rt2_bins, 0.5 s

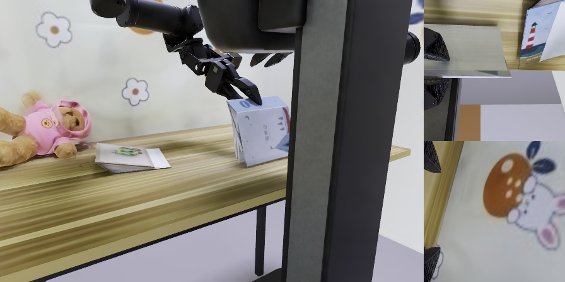R 381 -323 226, 78 25 -57, 29 -96 -3, 92. L 115 -91 133, -81 -25 -53, -54 -1 84, 21. Camera -481 440 240, 81 -53 -24, -55 -83 0

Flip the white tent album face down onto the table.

0 128 128 128 128 128 128 0 132 128 127 127 129 128 255
